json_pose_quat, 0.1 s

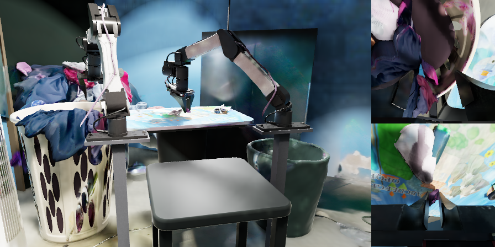R 332 0 37, 14 -1 -99, 42 -90 7, 19. L 396 414 105, 38 11 -92, 27 -96 0, 85. Camera -937 274 286, 95 -20 -24, -21 -98 0
{"right": {"position": [0.332, 0.000, 0.037], "rotation": [0.020, 0.974, 0.217, 0.067], "gripper": 0.019}, "left": {"position": [0.396, 0.414, 0.105], "rotation": [0.030, -0.970, -0.135, -0.202], "gripper": 0.085}}

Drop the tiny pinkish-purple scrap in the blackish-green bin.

{"right": {"position": [0.338, 0.009, 0.077], "rotation": [-0.011, 0.971, 0.210, 0.110], "gripper": 0.014}, "left": {"position": [0.397, 0.414, 0.103], "rotation": [0.031, -0.970, -0.135, -0.200], "gripper": 0.086}}
